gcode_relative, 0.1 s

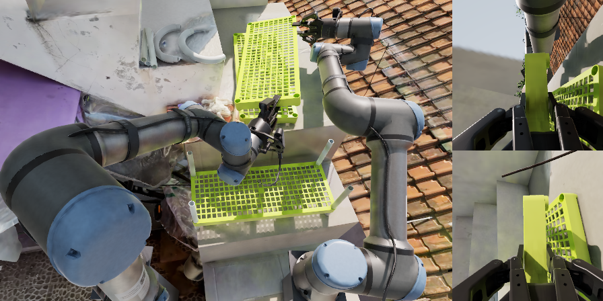R 920 -292 395, 39 89 -24, -6 -24 -97, 32. L 474 -178 400, 87 -49 7, -5 -23 -97, 32. Camera -153 -29 1019, 57 2 -82, 3 -100 0

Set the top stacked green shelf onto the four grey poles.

T1 G91 G1 X-2.7 Y-2.2 Z-0.1 A0.1 B0.1 C0.3 S0.3
T2 G91 G1 X-1.9 Y0.0 Z-0.2 A0.1 B-0.1 C-0.3 S0.1
